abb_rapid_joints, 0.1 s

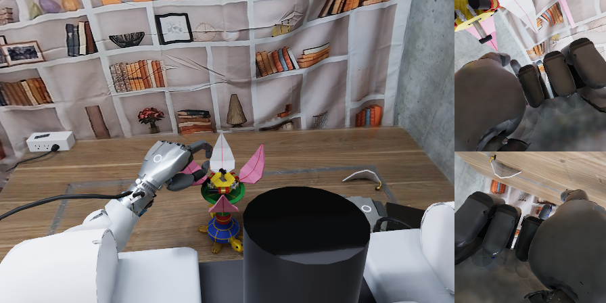R joints -95 -52 -20 -139 -55 -54 -17, 411 -259 135, 59 4 -81, -75 41 -52, 22, tips -31 -156 225, -27 -183 226, -7 -148 128, 12 -151 122, 32 -151 116. L joints 61 34 11 -103 61 -30 29, 503 41 272, 51 -75 -43, 57 -7 82, 4, tips -35 160 224, -36 171 225, -12 147 136, 10 150 133, 29 151 125. Camera -204 71 813, 80 -8 -59, -10 -99 0
T_ROB_R: MoveAbsJ [-95.1,-52.3,-20.4,-138.9,-55.1,-54.0,-16.5], vmax, fine, tool0;
T_ROB_R: g_MoveTo 21.6;
T_ROB_R: Set_thumb [-31.2,-155.9,225.5];
T_ROB_R: Set_index [-27.5,-183.4,225.7];
T_ROB_R: Set_middle [-6.5,-147.9,127.6];
T_ROB_R: Set_ring [12.4,-150.9,121.8];
T_ROB_R: Set_little [31.7,-150.8,115.8];
T_ROB_L: MoveAbsJ [60.7,33.9,10.8,-103.0,60.7,-29.8,29.1], vmax, fine, tool0;
T_ROB_L: g_MoveTo 4.4;
T_ROB_L: Set_thumb [-34.9,160.4,224.3];
T_ROB_L: Set_index [-36.2,171.4,224.7];
T_ROB_L: Set_middle [-12.4,146.9,136.0];
T_ROB_L: Set_ring [10.1,149.5,132.6];
T_ROB_L: Set_little [28.7,151.4,125.1];

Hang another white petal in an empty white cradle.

T_ROB_R: MoveAbsJ [-97.1,-48.6,-24.3,-134.3,-58.3,-54.9,-24.6], vmax, fine, tool0;
T_ROB_R: g_MoveTo 24.0;
T_ROB_R: Set_thumb [-30.8,-156.8,225.1];
T_ROB_R: Set_index [-27.4,-183.3,225.7];
T_ROB_L: g_MoveTo 4.2;
T_ROB_L: Set_index [-36.2,171.5,224.8];
T_ROB_L: Set_ring [10.2,149.5,132.7];
